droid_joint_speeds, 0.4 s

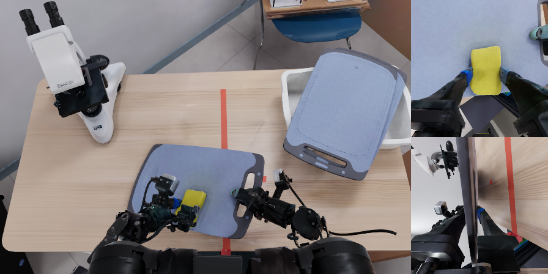R joints -22 11 0 98 78 5 -52, 212 -29 141, 46 78 -41, -16 -39 -91, 7. L joints 23 -43 17 113 -51 -3 39, 188 95 116, 38 -53 -76, -40 -83 38, 51. Camera -3 1 994, 40 5 -91, -1 -100 -6

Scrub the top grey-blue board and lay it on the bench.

[0.00, 0.00, 0.00, 0.00, -0.01, 0.00, 0.00, 1.00, -0.05, 0.10, 0.18, 0.19, 0.17, 0.11, 0.10, 0.89]
